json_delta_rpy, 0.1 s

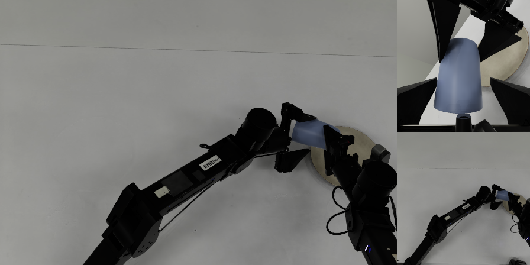R 410 -294 127, 95 25 -18, 11 27 96, 61. L 423 -258 113, 33 -90 -27, -57 3 -82, 87. Camera -34 6 883, 51 1 -86, 3 -100 1

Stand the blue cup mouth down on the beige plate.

{"right": {"position": {"x": -0.1, "y": -0.6, "z": 0.2}, "rotation": {"roll": -0.2, "pitch": 0.1, "yaw": 0.1}, "grip": 0.22}, "left": {"position": {"x": -2.3, "y": 4.8, "z": 2.2}, "grip": 1.00}}
